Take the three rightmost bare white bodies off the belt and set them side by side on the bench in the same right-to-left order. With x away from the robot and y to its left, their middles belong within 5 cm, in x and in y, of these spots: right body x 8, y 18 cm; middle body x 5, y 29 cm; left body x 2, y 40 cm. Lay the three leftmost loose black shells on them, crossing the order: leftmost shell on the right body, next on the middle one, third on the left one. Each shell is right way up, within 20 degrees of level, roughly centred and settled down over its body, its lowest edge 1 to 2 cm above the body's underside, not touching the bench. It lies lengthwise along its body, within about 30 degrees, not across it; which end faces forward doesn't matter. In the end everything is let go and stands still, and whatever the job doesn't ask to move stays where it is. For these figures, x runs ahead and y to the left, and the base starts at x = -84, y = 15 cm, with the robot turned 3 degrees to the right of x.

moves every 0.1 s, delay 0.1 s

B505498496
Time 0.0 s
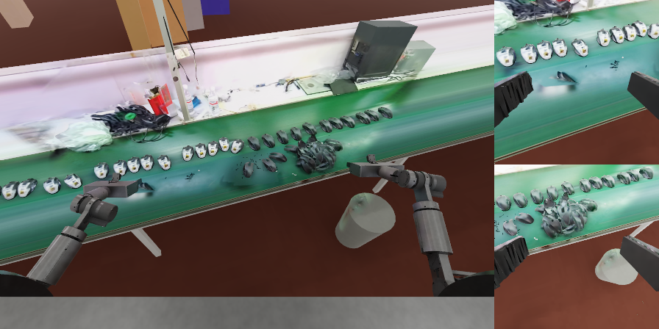C552 R630710409499569572600500501096e635670275 L373722394502568573600498500096e369672257 E500552

B509497491
B514495486
B518493484
B519492481
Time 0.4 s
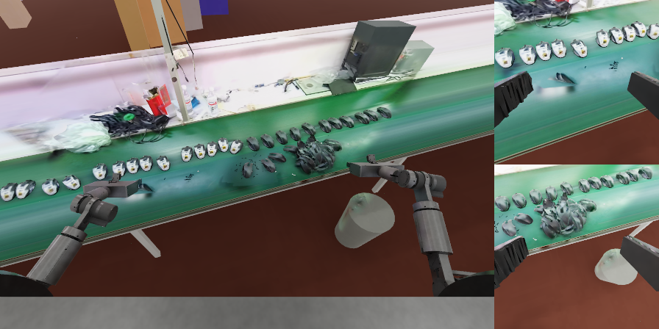C552 R627708411500569572600500500096e631668276 L370720398502568573600498498096e365671262 E500552

B520491480
B520491479
B520491479
B520491479
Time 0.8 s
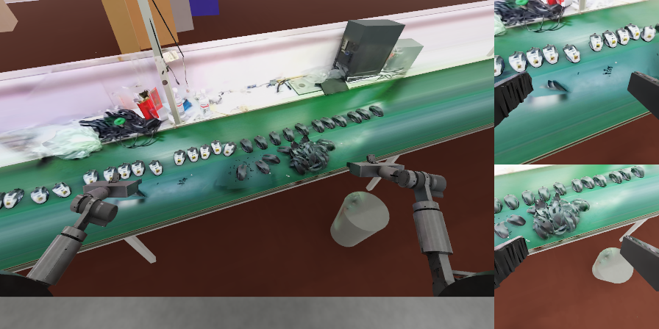C552 R628705408500569572600500500096e632665274 L372717396503568573600498498096e366668259 E500552

B520491479
B520491479
B520492479
B521492479
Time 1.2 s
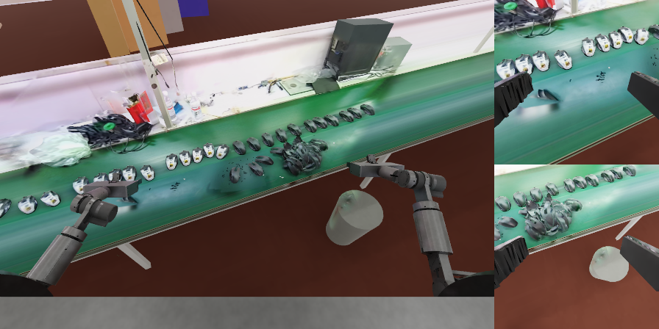C553 R631710404502569572600500498096e633670270 L375722397504568573600498497096e366672260 E500552

B521492479
B521491479
B520491479
B520491479
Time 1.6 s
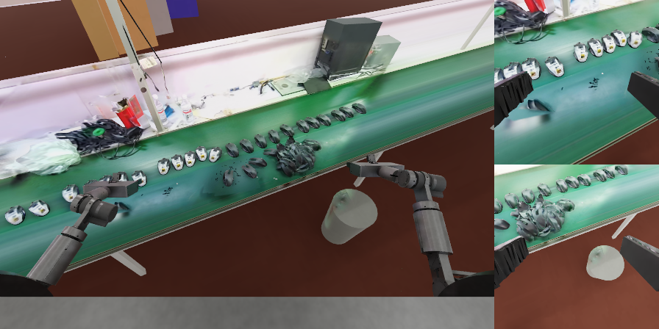C553 R627711405501569572600500499096e630671271 L370723394503568573600498498096e364673257 E500552

B520491479
B520491479
B520492479
B520492479
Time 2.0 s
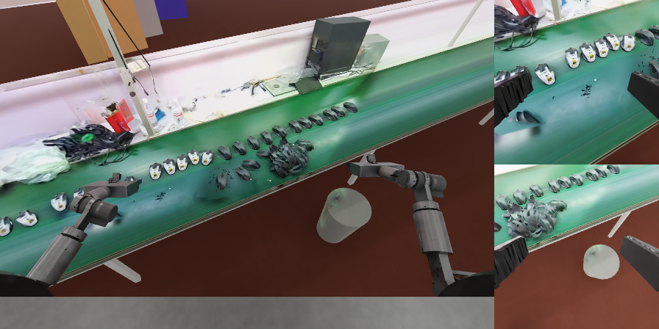C552 R628699411501569572600500499096e631659277 L371711401503568573600498498096e365662264 E500552

B520492479
B521492480
B521491480
B521491479
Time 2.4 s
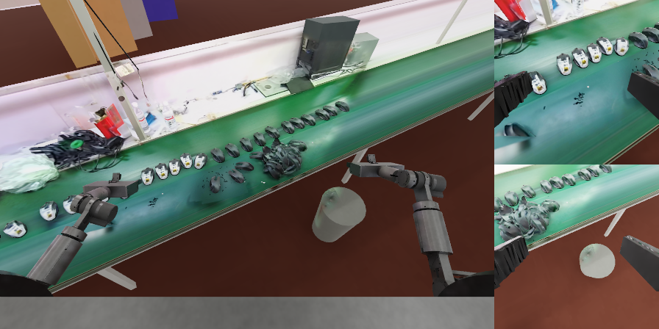C552 R634707405501569572600500499096e637667271 L378718396503568573600498498096e371669259 E500552

B521491479
B520491479
B520492479
B520492479
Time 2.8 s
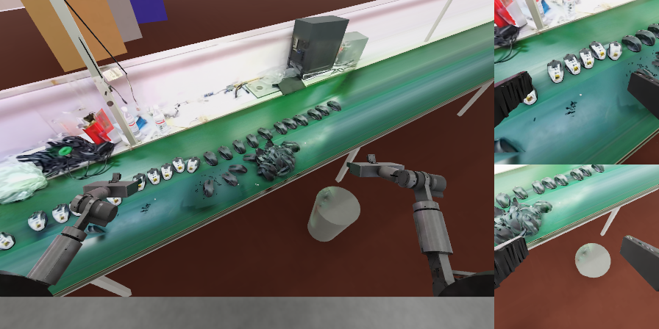C552 R627705410500569572600500500096e631665275 L371717398503568573600498498096e365667261 E500552

B520492479
B521492479
B521492479
B521492479
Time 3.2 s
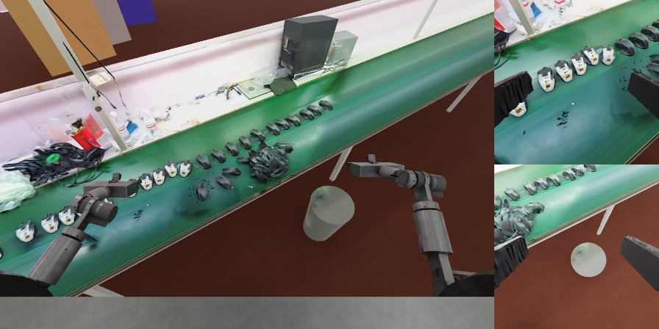C552 R626711408500569572600500500096e631671274 L370723395502568573600498499096e365673258 E500552

B521491479
B521491479
B520491479
B520492479
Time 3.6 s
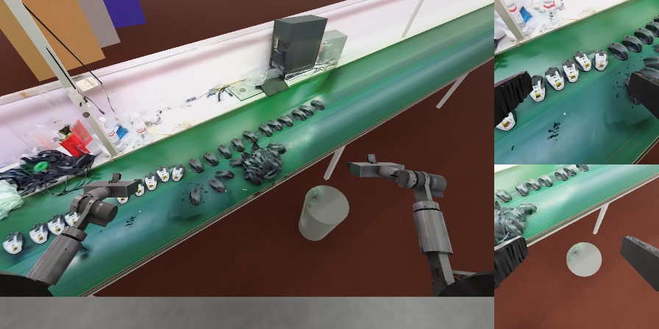C552 R627707407500569572600500500096e631667273 L370719394502568573600498499096e365670257 E500552

B520492479
B521492479
B521492480
B521492480
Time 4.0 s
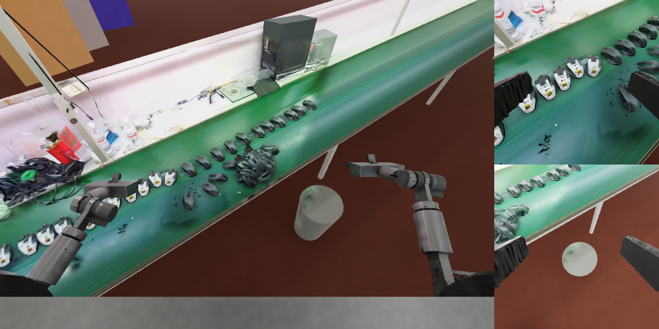C552 R630707411500569572600500499096e633667277 L373718400503568573600498498096e367669263 E500552

B521492479
B521492479
B521492479
B521492479
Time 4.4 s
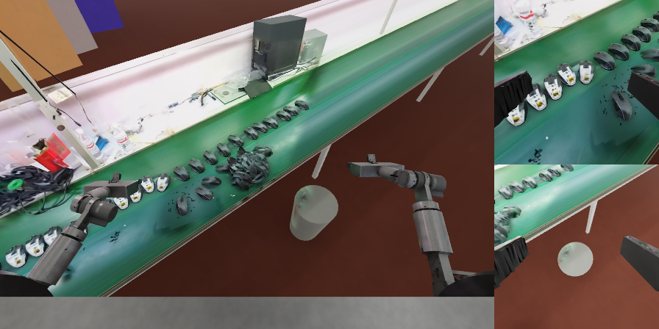C552 R627707408501569572600500499096e631667274 L370719397503568573600498498096e364669260 E500552

B520492479
B520492479
B520492479
B521492479
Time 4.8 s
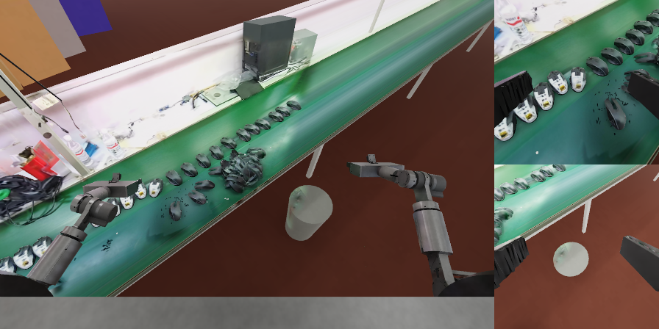C552 R627706410499569572600500501096e632666276 L371718396502568573600498499096e366669259 E500552

B521492479
B521492479
B521492479
B521492479
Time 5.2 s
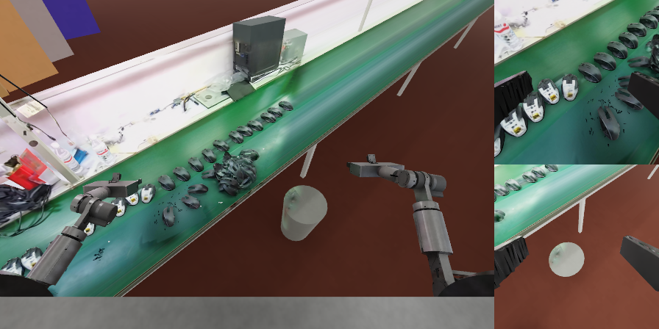C552 R628705412500569572600500500096e632665278 L371717400502568573600498499096e366668263 E500552

B521492479
B521492479
B521492479
B521492479
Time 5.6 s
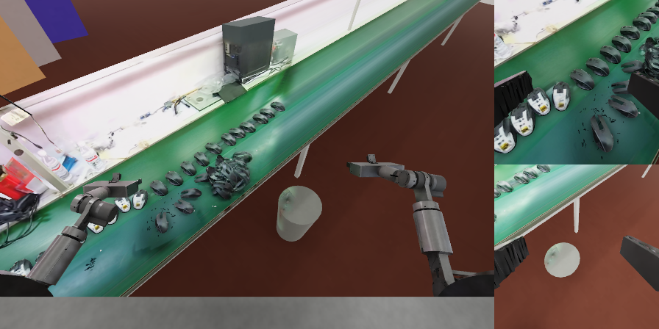C552 R629710413500569572600500501096e634670279 L372722399502568573600498499096e368672262 E500552

B521492479
B521492479
B521492480
B520492480
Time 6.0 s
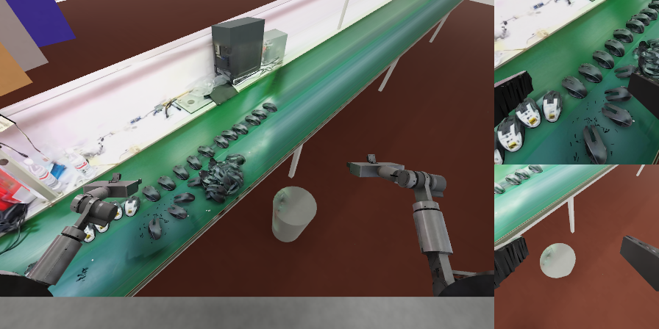C552 R632702406501569572600500499096e636662272 L375714395503568573600498498096e369665258 E500552

B520492479
B520492479
B521493479
B521493479
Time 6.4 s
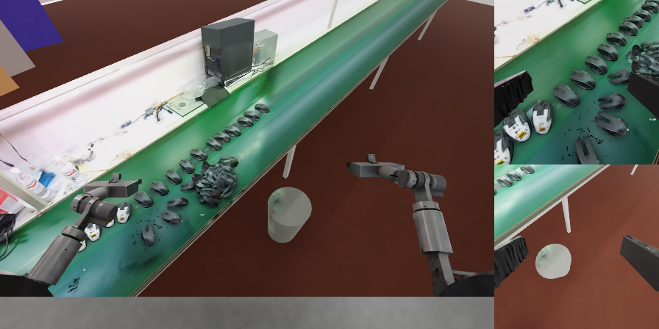C552 R628708409500569572600500500096e631668275 L371720397503568573600498498096e365670260 E500552

B521493479
B521492479
B521492479
B521492479
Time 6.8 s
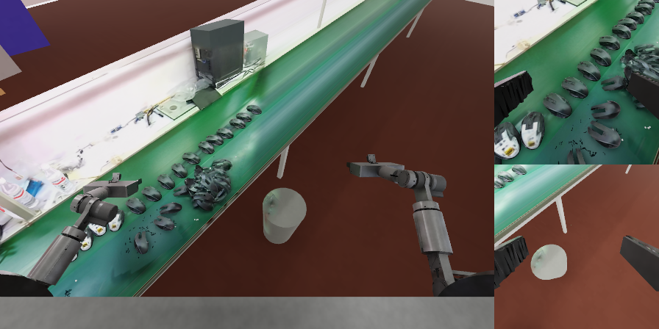C552 R628706410500569572600500501096e633666276 L371717396502568573600498499096e367668259 E500552

B521492479
B521493479
B521493479
B521493479
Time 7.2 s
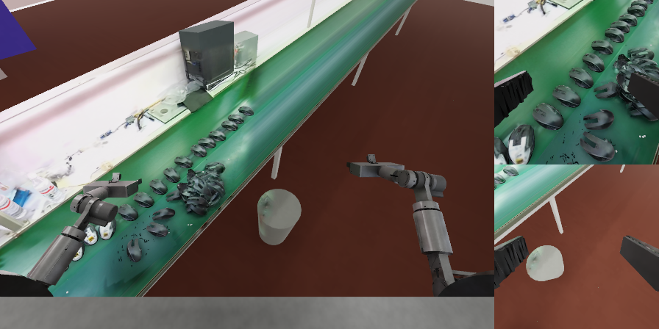C552 R635705410500569572600500500096e639665275 L378717398503568573600498498096e372667261 E500552

B521493479
B521492479
B521492479
B521492479
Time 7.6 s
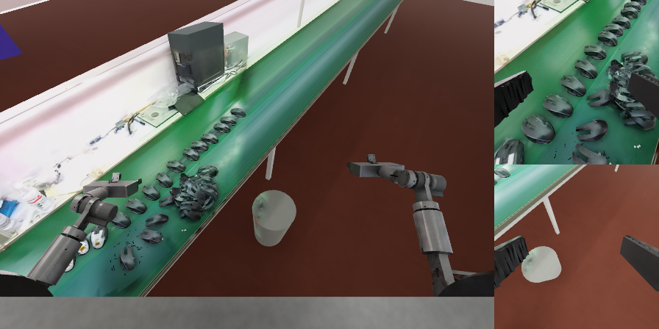C552 R626707409500569572600500500096e630667275 L370719397503568573600498498096e364669260 E500552

B521493479
B521493479
B521493479
B521493479
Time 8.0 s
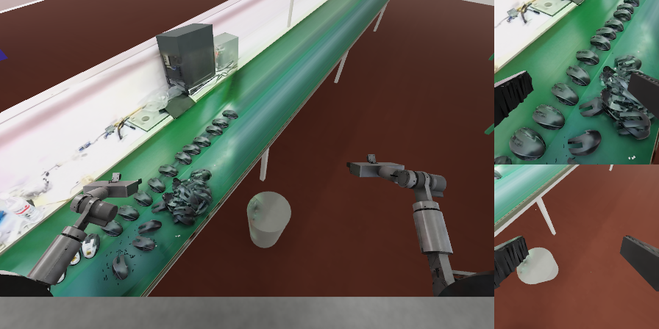C553 R630709409500569572600500500096e634669274 L373721397503568573600498498096e367671260 E500552

B521493479
B516494485
B512496490
B507498494
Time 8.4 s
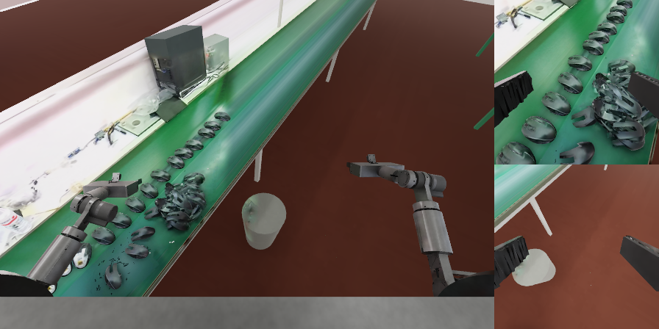C552 R629706412500569572600500500096e633666278 L372718399502568573600498499096e367668261 E500552

hold
hold
hold
hold
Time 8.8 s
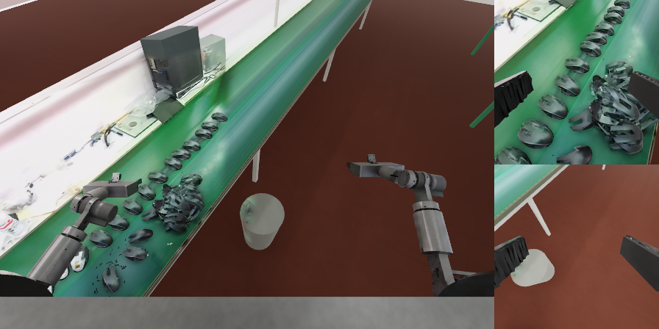C552 R627703414500569572600500500096e631663279 L370715401502568573600498499096e363665264 E500552

hold
L483517491496498501500e495499498
L440560465485494502500e481498495
L395598430475489501500e467495491
L431559452485492500500e479497493
L427555437484490499500e476495493
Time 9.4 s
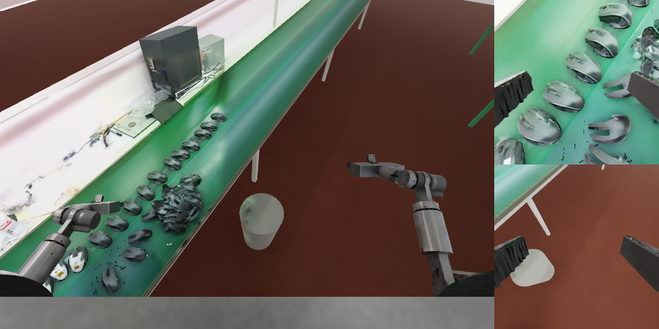C552 R627703414500569572600500500096e631663279 L342741383495583555600500509096e355664261 E500552

L394580394474484496500e463491490
L406562395478484495500e465490491
L445532433488490496500e479493493
L480510475496496499500e492497498
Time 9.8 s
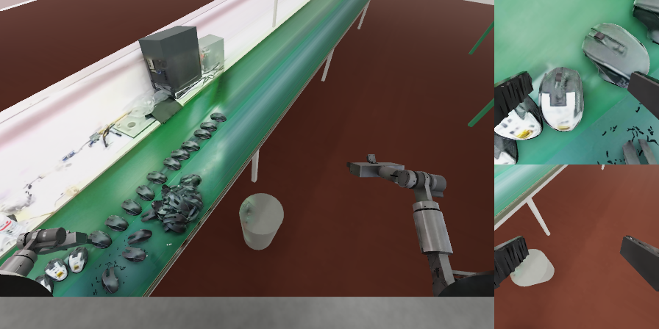C552 R626703414500569572600500500096e631663280 L304769342492597525595500530096e344661258 E500552

L497501496
hold
hold
hold
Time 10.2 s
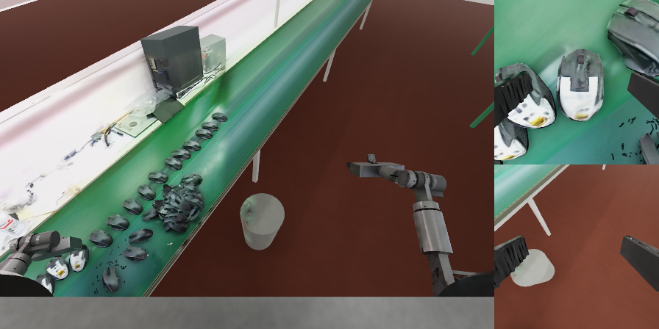C552 R627703414500569572600500500096e631663279 L303769341492597524595500531096e343660258 E500552

hold
L500506500500500500495
L501512500500499500495
L501513501500499500493
L501513501500499499493
L501507500500500500493
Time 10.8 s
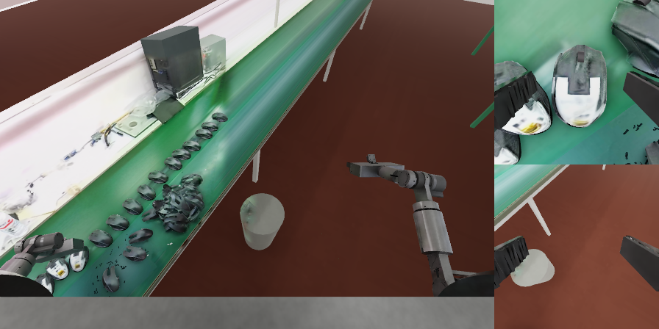C552 R627703414500569572600500500096e631663279 L304775341492597524595500532086e343661260 E500552

L500507500500500500493
L500512500
L500512501
L500512501
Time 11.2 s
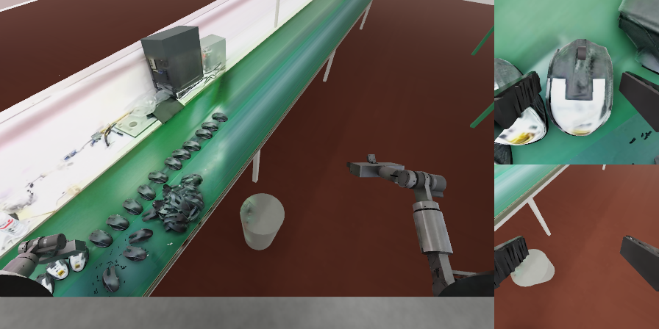C552 R627703414500569572600500500096e631663279 L304779341492597524595500532079e344661263 E500552

L500507501
L500501501500500500495
L500500500500500500495
L500500500500500500493
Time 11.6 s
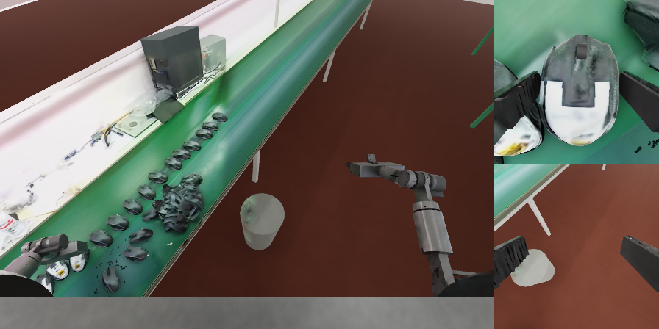C552 R627703414500569572600500500096e631663279 L304782341492597524595500532074e344661266 E500552

L500500500500500500493
L500500500500500500493
L500500500500500500493
L500500500500500500493
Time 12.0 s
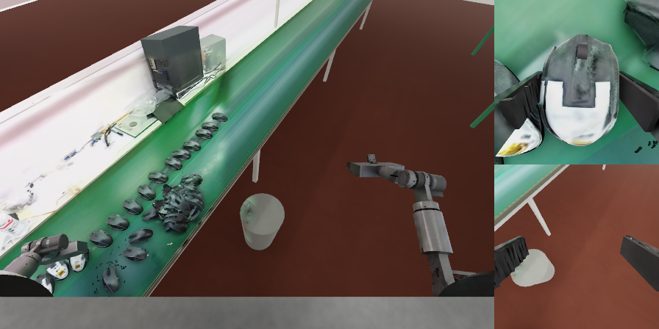C552 R627703414500569572600500500096e631663279 L304782341492597524595500532067e344661266 E500552

L500500500500500500495
L500500500500500500495
L500487500500500500506
L500474500
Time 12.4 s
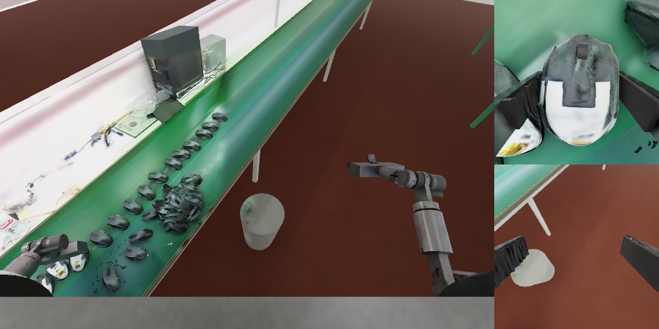C552 R627703414500569572600500500096e631663279 L304780342492597524595500532067e344661264 E500552

L506469488500495500500
L511465478500490500500
L516468470500487500500
L519471466500484500500
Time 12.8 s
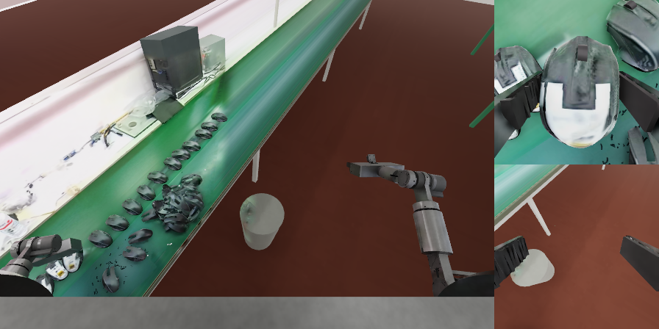C552 R627703414500569572600500500096e631663279 L307766335489597523590500543067e347661250 E500552

L516478470500486500500
L512483477500490500500
L507491488500495500500
L502499497
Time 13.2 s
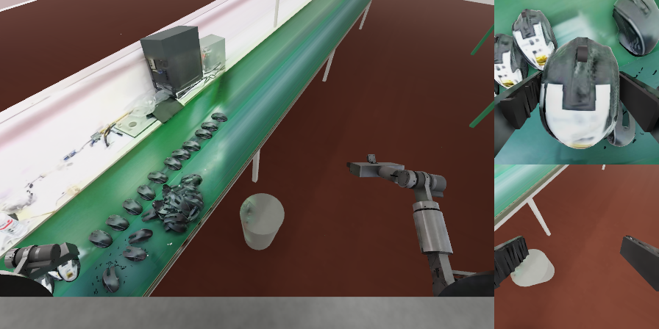C552 R627703414500569572600500500096e631663279 L313756324485597521581500559067e357662237 E500552

hold
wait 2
L501506494500497500500e509502499
L506521478501488500500e531504495
L518537458502481500500e554504490
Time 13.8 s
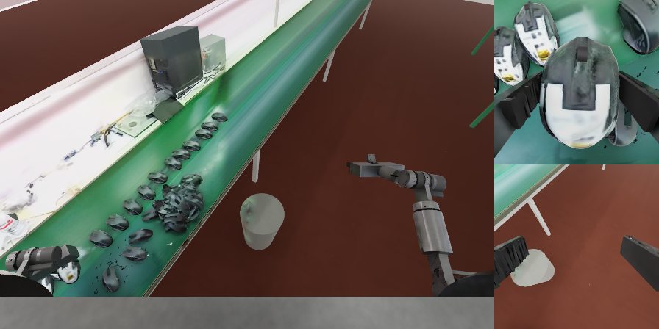C552 R627703414500569572600500500096e631663279 L313759321483596520578500563067e361662236 E500552

L533545442500480499500e566501488
L541541441498483498500e561497490
L534527460498490499500e540496494
L516510484499497499500e515498497
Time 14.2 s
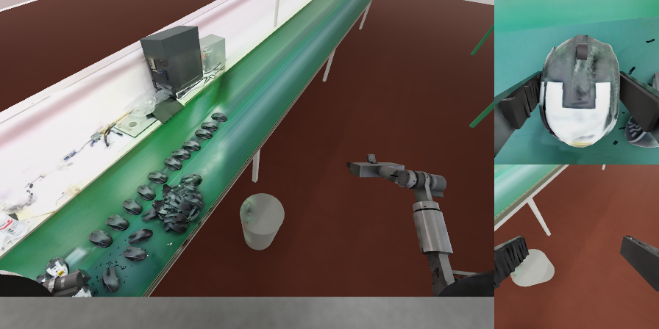C552 R627703414500569572600500500096e631663279 L326776299479597515559500581067e384662231 E500552

L503502497
hold
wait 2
L500505500
L500511500
